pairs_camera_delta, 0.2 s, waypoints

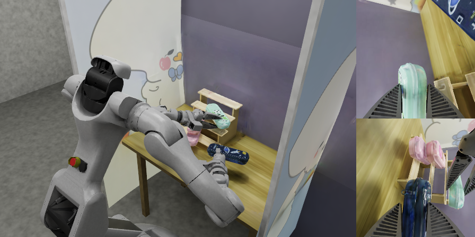R 205 189 1658, 12 -23 97, 4 -97 -24, 47. L 218 20 1757, 88 12 46, -34 84 43, 47. Base. Camera 1215, 0 -83 -56

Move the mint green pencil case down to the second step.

R: position x=+0 y=+0 z=+0 grip=-10 | L: position x=-19 y=-8 z=-14 rotation rx=-0.2 ry=-0.8 rz=-0.6 grip=-10 | base forward=+0 left=+0 turn_left=+0.0
